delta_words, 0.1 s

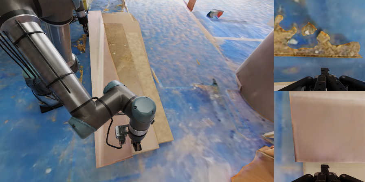R 60 669 223, -1 100 0, -20 0 98, 0. L -356 714 1161, 13 99 3, -21 0 98, 0. Camera 755, 9 78 62, 99 -11 0

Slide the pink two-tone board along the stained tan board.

R right 2 up 6 away 1 tipaway 0 open 1 L right 4 up 1 away 1 tipaway 0 close 1
